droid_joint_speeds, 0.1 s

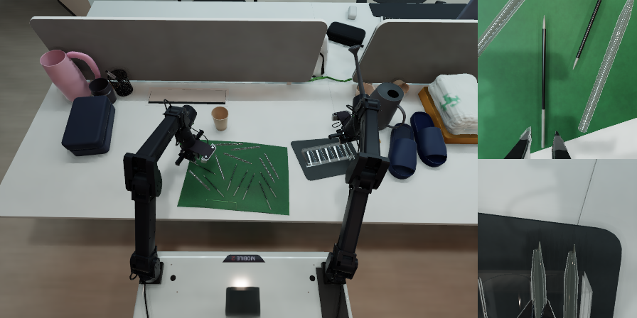R joints -13 145 143 -81 -3 -27, 498 -420 45, 9 3 -100, 22 -97 -1, 8. L joints -13 128 115 -79 10 107, 410 183 60, -12 -17 -98, -88 48 2, 17. Camera -102 11 958, 49 0 -87, 0 -100 0

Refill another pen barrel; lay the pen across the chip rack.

[0.00, -0.01, -0.02, 0.01, 0.00, 0.00, 1.00, 0.00, 0.00, 0.00, 0.00, 0.00, 0.00, 0.80]
